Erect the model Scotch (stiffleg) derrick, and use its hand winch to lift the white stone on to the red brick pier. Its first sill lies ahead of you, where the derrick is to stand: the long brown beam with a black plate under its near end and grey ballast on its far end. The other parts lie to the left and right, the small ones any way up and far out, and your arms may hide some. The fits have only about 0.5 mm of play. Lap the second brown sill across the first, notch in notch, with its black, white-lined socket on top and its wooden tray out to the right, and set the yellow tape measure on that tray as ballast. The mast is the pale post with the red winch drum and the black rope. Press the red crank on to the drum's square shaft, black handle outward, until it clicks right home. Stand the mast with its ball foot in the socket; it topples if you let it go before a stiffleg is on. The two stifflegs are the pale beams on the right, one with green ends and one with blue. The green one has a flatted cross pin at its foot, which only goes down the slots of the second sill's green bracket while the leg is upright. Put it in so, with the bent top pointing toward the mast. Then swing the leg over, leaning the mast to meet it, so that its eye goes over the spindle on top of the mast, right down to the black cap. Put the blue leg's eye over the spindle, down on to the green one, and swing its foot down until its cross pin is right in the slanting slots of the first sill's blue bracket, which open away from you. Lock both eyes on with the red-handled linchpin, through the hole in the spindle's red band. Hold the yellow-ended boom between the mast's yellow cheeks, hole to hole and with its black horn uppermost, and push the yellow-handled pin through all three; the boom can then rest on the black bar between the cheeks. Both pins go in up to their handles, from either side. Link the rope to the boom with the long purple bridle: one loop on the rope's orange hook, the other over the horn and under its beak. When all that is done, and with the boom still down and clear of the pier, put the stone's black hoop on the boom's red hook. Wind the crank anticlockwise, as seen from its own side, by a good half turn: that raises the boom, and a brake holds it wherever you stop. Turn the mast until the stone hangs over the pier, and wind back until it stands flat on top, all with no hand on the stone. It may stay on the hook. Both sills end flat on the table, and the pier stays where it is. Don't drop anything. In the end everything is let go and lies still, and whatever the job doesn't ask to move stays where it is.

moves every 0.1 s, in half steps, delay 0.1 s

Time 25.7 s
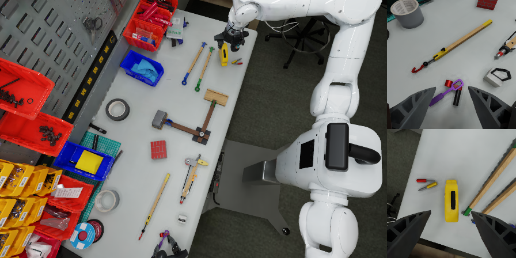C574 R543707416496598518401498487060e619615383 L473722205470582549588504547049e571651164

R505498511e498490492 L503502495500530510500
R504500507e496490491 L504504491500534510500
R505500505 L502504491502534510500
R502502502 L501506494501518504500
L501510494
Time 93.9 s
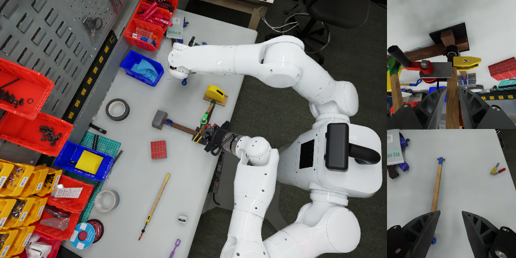C574 R507709395522585548592498462031e563621338 L511710315443568546437499422016e533641209

R488510554524504490500 L502502502502486498490
R488518546521502491500 L502502502500488498490
R490510527511500495500 L502502502500492498490
R493506522509502496500 L502502502502490500490e502474528
R493506522511502495500 L502502502502488500490e504466534
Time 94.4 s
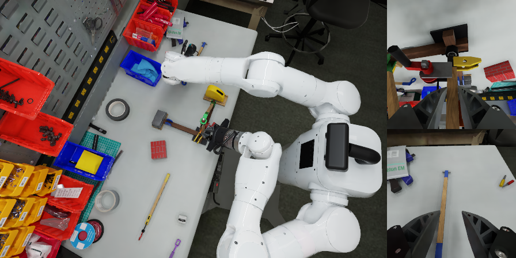C574 R505713405528575560591498460031e555634337 L511710315438568540445500416016e532641215

R495510522509500496500 L504502501498490500490
R496506517508500498500 L504502501500492498490
R495502515508502498500 L504502501500494498490
R497502515507502496500e491536498 L504502501500492498490e510466524
R495504515505500497500 L504502501500492500490e512458528
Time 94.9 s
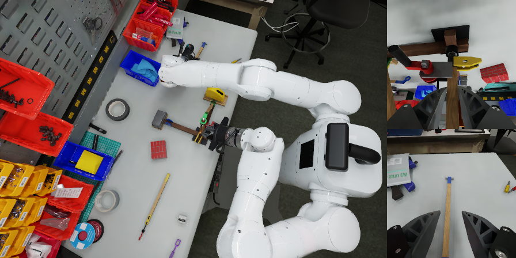C574 R503715410531569566591499459031e553643337 L511710315435568535453500412016e532636221

R496500517507500496500 L504502501500494500490
R498500509
R499500504 L502502502500490498490e511470530
L504502499500482500490e516462552
L504502501500486500490
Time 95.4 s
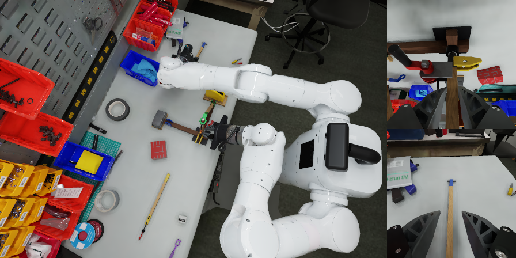C574 R503715412532566568591499459031e552649338 L511710315433568529460501408016e534629227

L504502501500492500490
L502502502e512478518
L504502501e511478512
L504502501
L504502501
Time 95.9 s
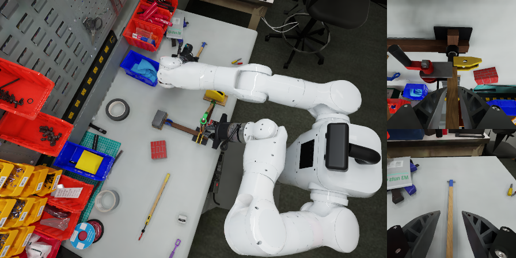C574 R503715412532566568591498458031e552649338 L511710315431568525466500406016e537624232

L504502501
L504502501
L504502501
hold
R501524506 L502502502500500498514
R505546511 L502502502500500498513
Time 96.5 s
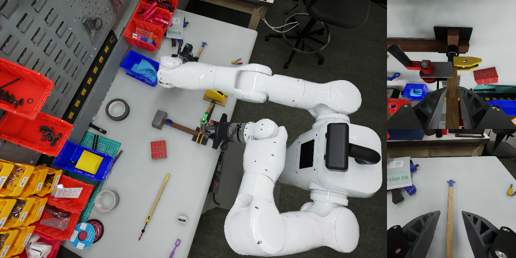C574 R503715412532566568591498459031e552650338 L511711315431568525466500406017e537624233

R507564515 L510492500500500500510e516472507
R505566513498500502500 L516482496e524460505
R504552509e499524504 L526460490
R505536503 L541448482
R501520506 L524426470496512499500e538448432
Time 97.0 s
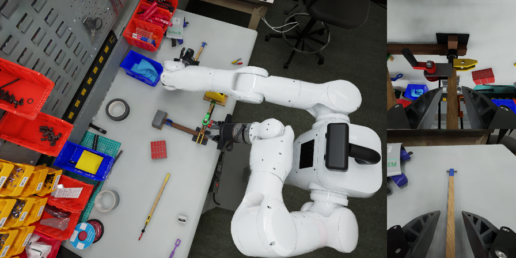C574 R504729415532567567591499458031e552657340 L517707313432569524466500406028e541618230

R498518502 L500410457493522497500e547452381
R500510502502500500468 L455396436489532498500
R500504500502500500468 L430404419482544494500
R500500500500500500483 L409426398479550490500e552572312
R500500500500500500490 L397442382477556489500e544594342
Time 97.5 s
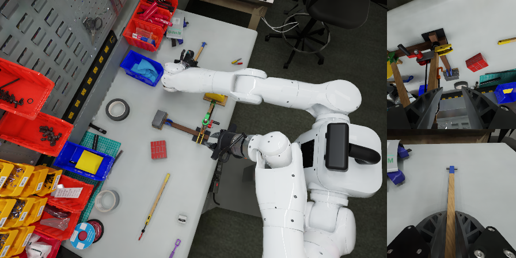C574 R504731416532566568591499459011e552660341 L512688300444575534439490421028e550615201

R500500500500500500490 L381466355468568485500e576528391
R500500498500500500490 L368486325461578480500e570484445
L356504282446586477500e552448496
L344524226428598473500e519438541
L336560172411608471500e480448576
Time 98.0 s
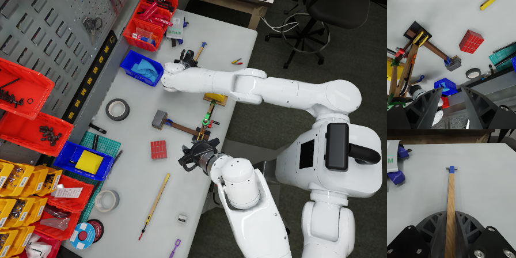C574 R504731416532566568591499459011e552660341 L494677296459575551413485452028e557620186

L327592125397618470500e439470610
L359600130395602472500e437478604
L365644112389604474500e410508617
L373682112388602474500e384544631
L387722138394592475500e373578627
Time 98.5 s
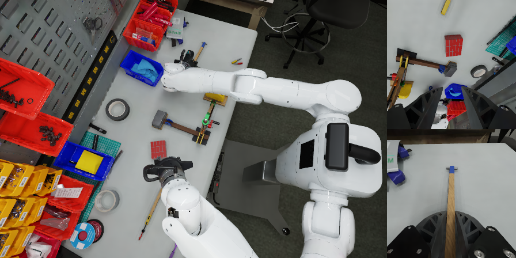C574 R504731416532566568591499459011e552660341 L474680280480583551402480494028e553617194

L405742189411576477500e374610621
L439706284438548481500e402608594
L467648382465526490500e439588559
L487566462489508496500
L495514495
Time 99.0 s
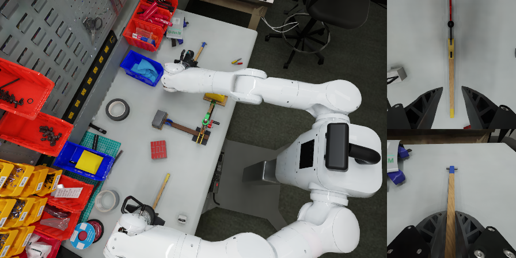C574 R504731416532566568591499459011e552660341 L459719235504599512409498541028e535633212

hold
hold
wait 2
R500480500
R500458502
R498434498
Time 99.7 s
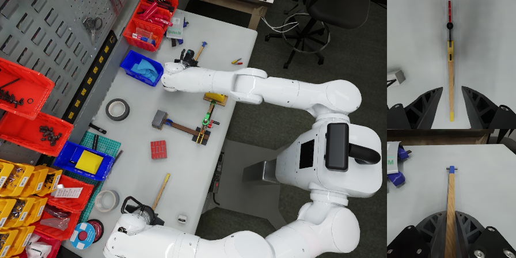C574 R504729416532566568591499458011e552656340 L458720235504599512409498541028e534634213

R499422496498498500490
R494408473491484498490
R490402449487472495490
R490410428484468493490
R494424428482468494490
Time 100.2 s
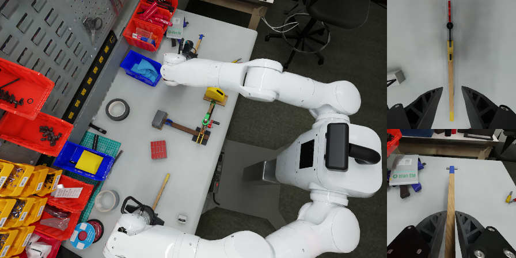C574 R502707408524570567596494472011e555634333 L458720235504599512409498541028e534634213

R492436428480468494490
R490440428482468494490
R490448426482466494490
R487452425482464494490
R488462429482466494490
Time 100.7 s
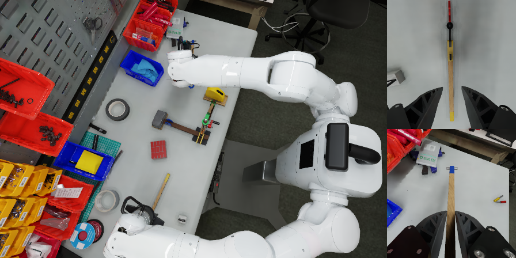C574 R500692390510579560599485503011e566614324 L458720235504599512409498541028e534634213

R488472429482468494490
R492486455489480496490
R489486453489478496490e521478512
R490482439484470493490e526474517
R491486451487480497490
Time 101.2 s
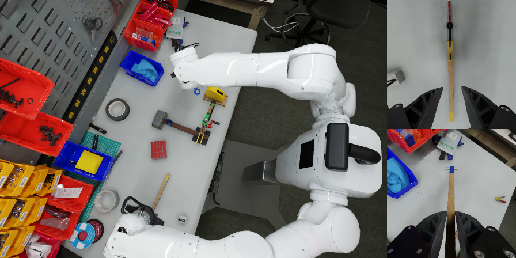C574 R498686375501586551594482530011e573606322 L458720235504599512409498541028e534634213

R491492453487480497490
R492496436484470493490
R492494455489480496490
R492496455489480496490
R490494439482470494490
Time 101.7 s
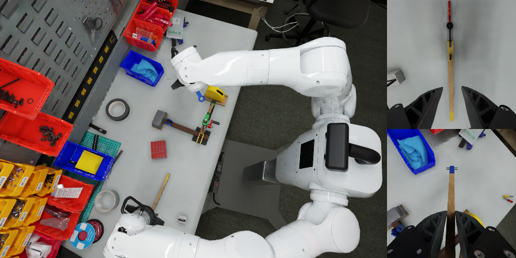C574 R496684363495591541585482550011e578603324 L458720235504599512409498541028e534634213

R489494453487480497490
R489496453489480498490
R490500437485470495490
R491500453487480497490
R490500455489480496490e497502525
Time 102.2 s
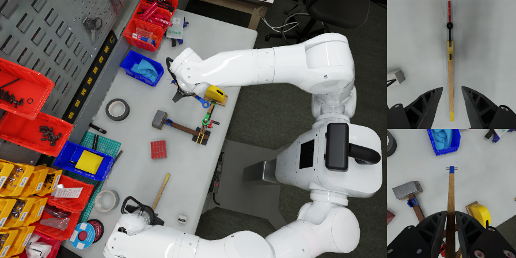C574 R494684349492596529571485569011e579601325 L458720235504599512409498541028e534634213

R490502437484470493490e493506532
R490502449487480497490
R491500453487480497490
R491502441484472493490
R491502453489480496490
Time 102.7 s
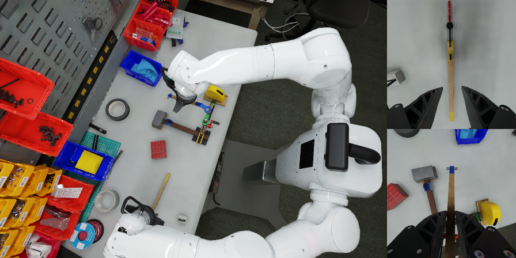C574 R492684337492598516554490583011e578603330 L458720235504599512409498541028e534634213

R491502459489484498490e488514529
R492502457489480496490e484518537
R493502450487480497490
R494502462489486498490
R495508479493492497490
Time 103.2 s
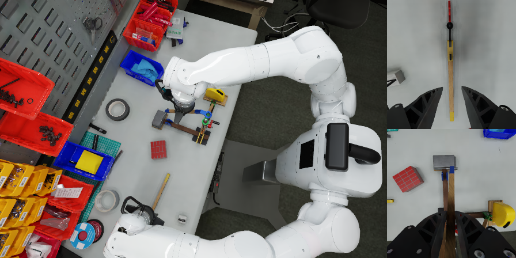C574 R491685327493600507540496592011e575606335 L458720235504599512409498541028e534634213

R496514484496494499490
R497514488496494499490e491514523
R499514488496496499490e490514527
R499510488
R500510490
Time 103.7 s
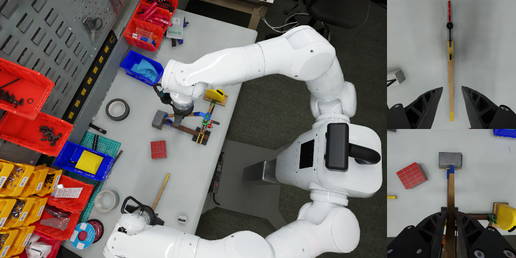C574 R490687324494600504536499593011e573608338 L458720235504599512409498541028e534634213

R500512498
R500514498
R500508498e495510515
Re495508515
R501502494
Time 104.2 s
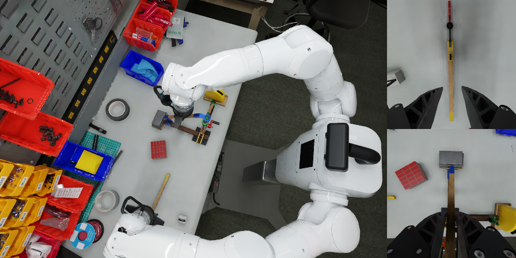C574 R490690324494600504535499593011e572609339 L458720235504599512409498541028e534634213

hold
hold
hold
hold
R500506500
R500512498502500498490
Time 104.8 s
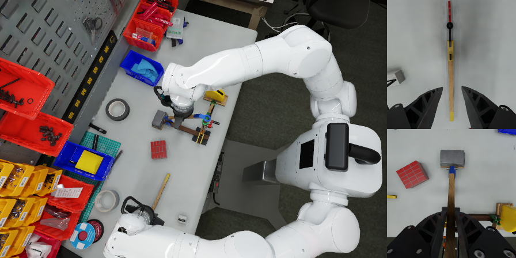C574 R490690323494600503535499594011e572609340 L458720235504599512409498541028e534634213

R500510498
R498508500
R498506502
R498508502
R500510502e495508515
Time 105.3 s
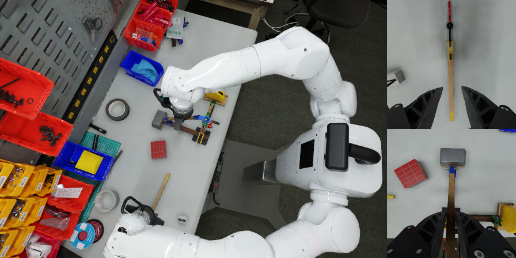C574 R490692323495600503535499594011e571610340 L458720235504599512409498541028e534634213

R500512502e496510517
R501510494
R497510497
R494510501
R494510501
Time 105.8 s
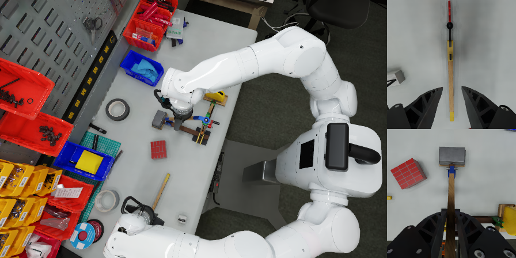C574 R490695323495600504535498594011e570612342 L458720235504599512409498541028e534634213

R494508501
R492508502
R492506502
R495506503e494510510
R497506503e497510513
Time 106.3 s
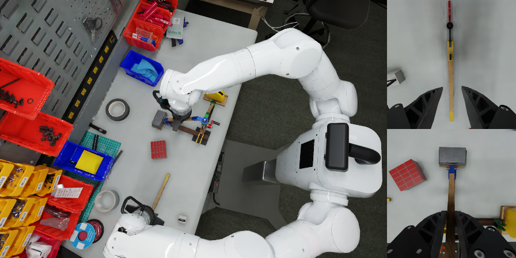C574 R488697324495600504535498594011e569614342 L458720235504599512409498541028e534634213

R497504497
hold
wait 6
R502500500
R504500501498500498490
R504502499
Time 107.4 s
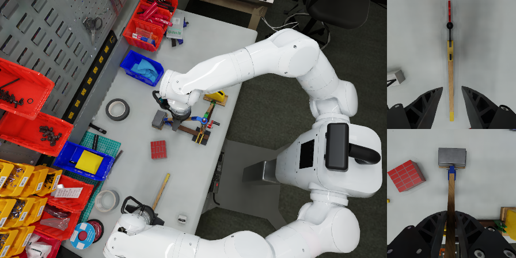C574 R488698324495600503535499594011e568615343 L458720235504599512409498541028e534634213

R504504499497500497490
R504506499499500494490
R504506499
R502506500499500496490
R504506499
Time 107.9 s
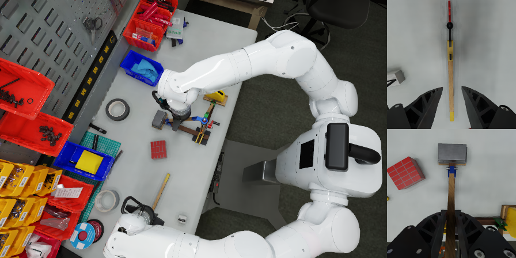C574 R489699324498600502536499593011e567616343 L458720235504599512409498541028e534634213

R506506499497500495490
R506506499
R503508497499498496490
R505506497499498496490
R507508496499500494490
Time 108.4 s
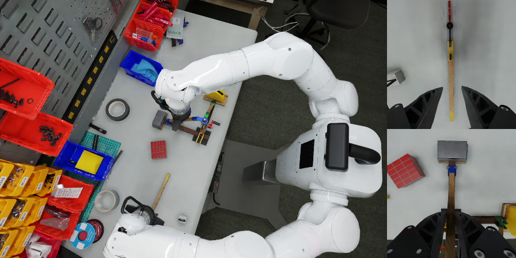C574 R489699323501600501536499593011e566618343 L458720235504599512409498541028e534634213

R509510496496500493490
R506510499
R502506500
hold
R500500500
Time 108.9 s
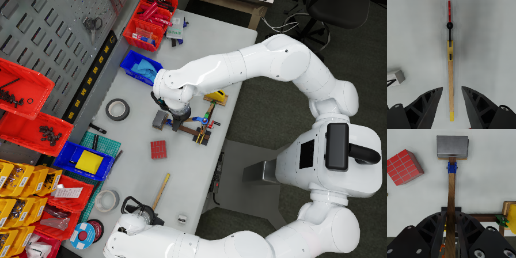C574 R490700323504600499536499593011e565619343 L458720235504599512409498541028e534634213

hold
hold
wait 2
R500500500500500500520
R500500500500500500520
R500500500500500500514
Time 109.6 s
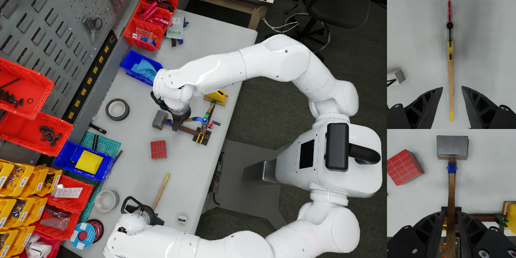C574 R490700323504600499536499593022e565619342 L458720235504599512409498541028e534634213

hold
hold
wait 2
R498482500505500511500
R498462500509500523500
R502444508509508531488
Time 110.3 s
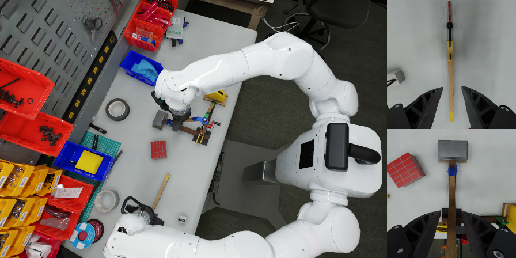C574 R489698323498600501536499593029e568616344 L458720235504599512409498541028e534634213

R504440516508516537488
R515454550496554536493
R525472576481590535500
R534486595474602529500
R541492583470598523500e576492563
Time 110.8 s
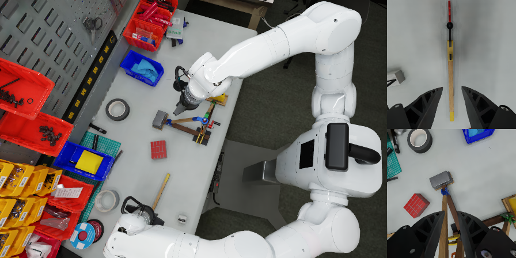C574 R491687334469595506574520564017e588602354 L458720235504599512409498541028e534634213

R545498582465600518500e569504562
R550502575461602517500
R552504576462602513500
R552506568463598510500
R554508568461600511500
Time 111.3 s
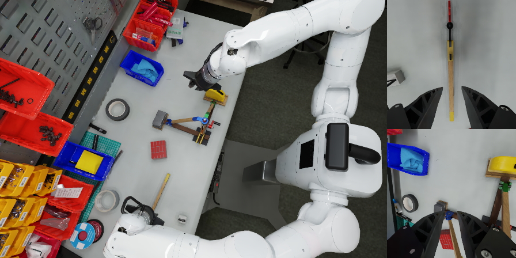C574 R502686354461592509586540468017e605603368 L458720235504599512409498541028e534634213

R558510567459602511500
R557510563461598509500e559498509
R559510569463600508500
R566512585461618509500e560438431
R579518595455634508500e554422402
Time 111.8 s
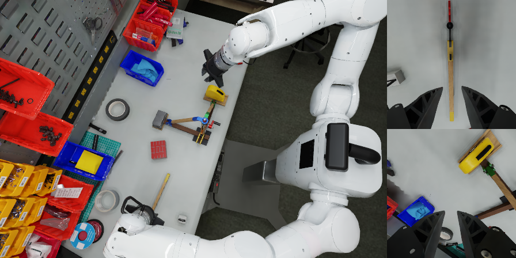C574 R513688366460591508532522408017e617606374 L458720235504599512409498541028e534634213

R587516614451652511500e546420385
R597516628449668511500e538430385
R599514631450672513500e525442394
R601514631452672513500e514456409
R604518626451672511500e502468426
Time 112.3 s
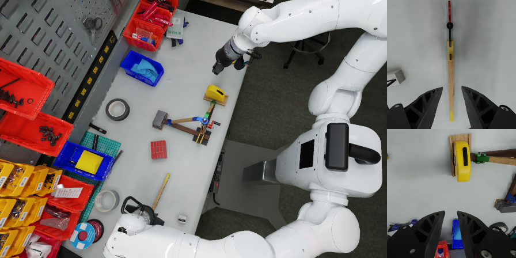C574 R525692380463592512448490415017e623595359 L458720235504599512409498541028e534634213

R605524618451668511500e495480450
R601532602455658508500e490490474
R596538589458642505500
R591552574461626501500
R582562562464614496500
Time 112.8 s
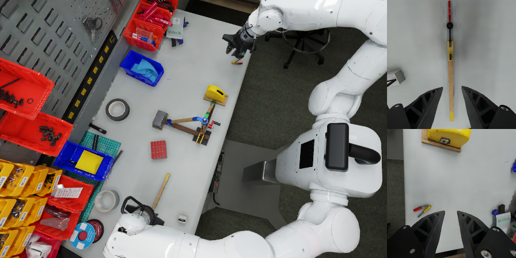C574 R545698402474595516409471530017e622592352 L458720235504599512409498541028e534634213

R581580549465608491500
R582592545466604487500
R569584532472578486500
R552568523479556488500
R527536510488528494500
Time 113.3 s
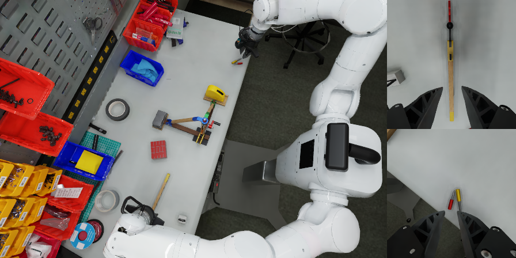C574 R563718413491600502467495594017e615598363 L458720235504599512409498541028e534634213

R512512506497508497500
hold
hold
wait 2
R496516499500504500500
R494534499500508500500
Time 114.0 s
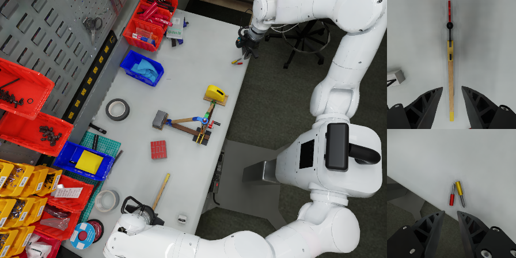C574 R565721414494600500476498597017e613600367 L458720235504599512409498541028e534634213

R495542497498508500500
R499536494498506500500
R499530496500506500500
R500524498
R500516498
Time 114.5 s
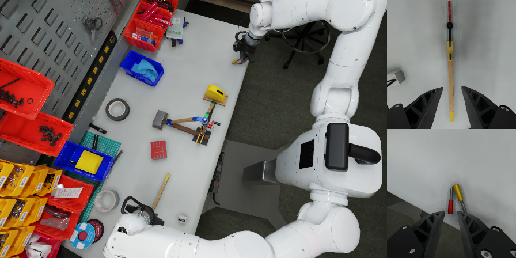C574 R564729414493600501482498598017e611603370 L458720235504599512409498541028e534634213

R500512498
R498514498
R498516498
R500514498
R500510498
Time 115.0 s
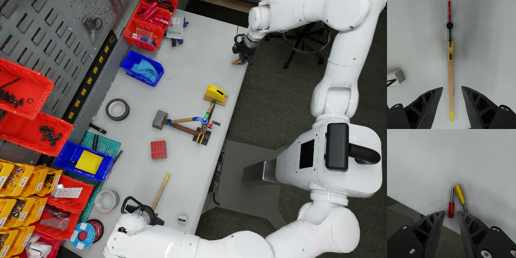C574 R564733414493600501482498598017e610605372 L458720235504599512409498541028e534634213

R498510498
R498508498498502500483
R500504498498502500483
R500500500500500500495
hold
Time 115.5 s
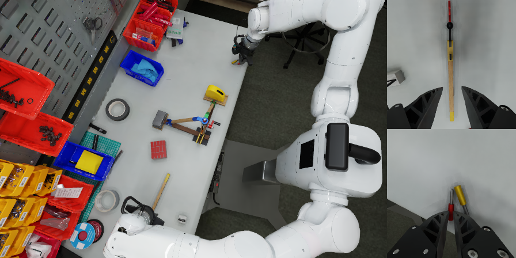C574 R563734414493600500483499598004e610605373 L458720235504599512409498541028e534634213

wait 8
R500498500500500500514
R500496500500500500513
R500480500500500500509
R502466500
R505454503
R509452504
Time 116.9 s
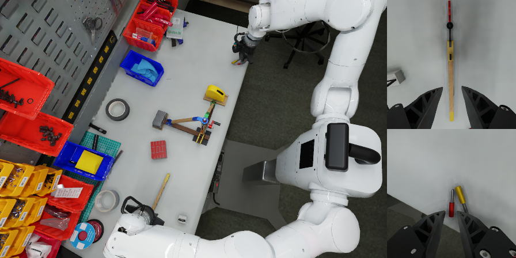C574 R563729413493600500482499598016e611604370 L458720235504599512409498541029e534634213

R507456505
R505462505
R503478505
R503492505
R503500503
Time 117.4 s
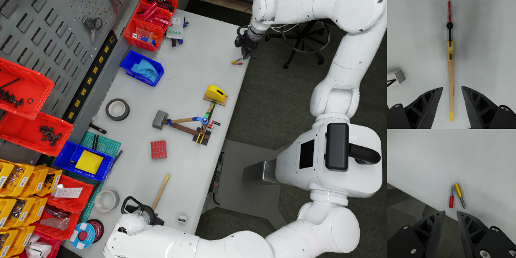C574 R564721413493600500482499598016e614600366 L458720235504599512409498541029e534634213

R502500502
hold
R513502501496504519500
R521502501492506539500
R522504499494506526500
R510502498497502507500
hold
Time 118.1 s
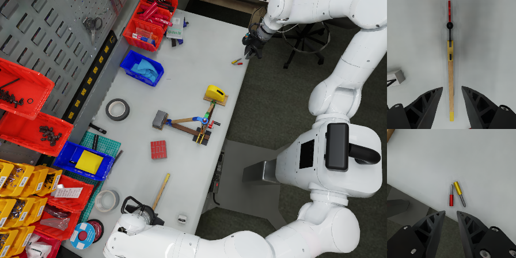C574 R567721414477597497485499599016e625601368 L458720235504599512409498541029e534634213

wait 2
R494516499
R489534498
R489540498500502502500
R491534496
R493528495
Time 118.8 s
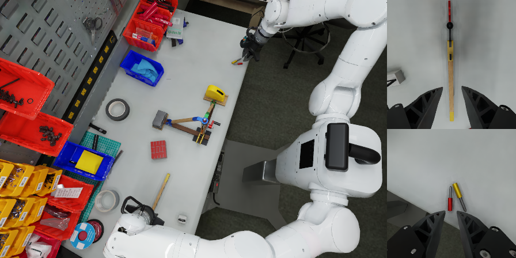C574 R566727414476597498485498599016e624603371 L458720235504599512409498541029e534634213

R493522497
R496514499
R496510499
R494512499
R494514499
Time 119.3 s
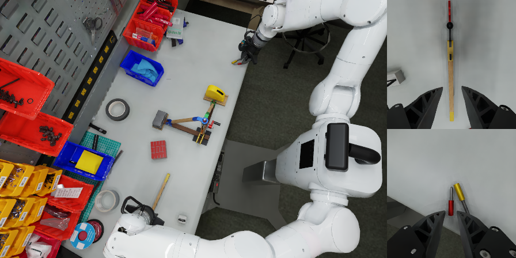C574 R565732414476597498485499599016e623605374 L458720235504599512409498541029e534634213

R496512501
R496508501
R496508501
R496506501500500500484
R498502500500500500484
